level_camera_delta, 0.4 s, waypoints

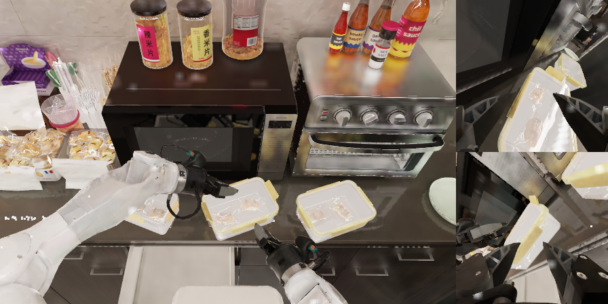R 103 782 408, -36 34 87, 62 79 -5, 42. L 7 753 532, 76 58 29, 59 -43 -68, 74. Camera 854, 1 75 66, 100 -1 0

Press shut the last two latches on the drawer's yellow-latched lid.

R520450540505485472521 L470470460500478500499
